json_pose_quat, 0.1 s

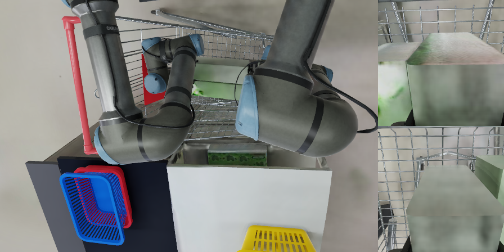R -391 51 -313, 1 16 -99, -99 11 1, 78. L -364 286 -332, -4 -28 -96, 99 -12 -1, 78. Camera -123 3 872, -38 25 -89, -10 -97 -23
{"right": {"position": [-0.391, 0.051, -0.313], "rotation": [0.058, -0.663, 0.744, 0.059], "gripper": 0.078}, "left": {"position": [-0.364, 0.286, -0.332], "rotation": [0.090, 0.740, 0.657, -0.108], "gripper": 0.078}}

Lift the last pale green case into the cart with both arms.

{"right": {"position": [-0.391, 0.051, -0.315], "rotation": [0.057, -0.664, 0.744, 0.058], "gripper": 0.038}, "left": {"position": [-0.363, 0.286, -0.334], "rotation": [0.091, 0.742, 0.656, -0.107], "gripper": 0.038}}
